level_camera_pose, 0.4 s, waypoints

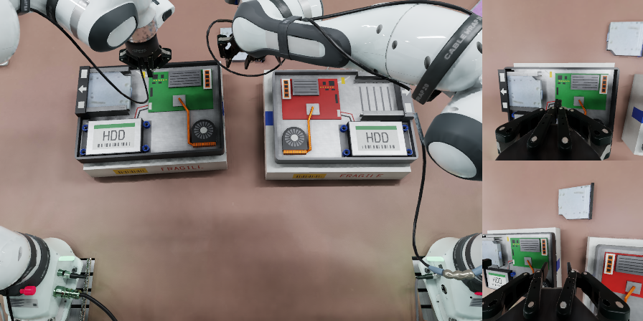R -13 851 596, -23 97 -2, 97 23 6, 44. L -242 852 571, -6 100 1, 100 6 8, 1. Camera 1042, 0 94 35, 100 0 0
R497713399477597498597523506044 L439713393494600501600506508001

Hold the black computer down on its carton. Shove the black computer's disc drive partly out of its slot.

R487714383496600500600504506044 L430718393493600499600507507000
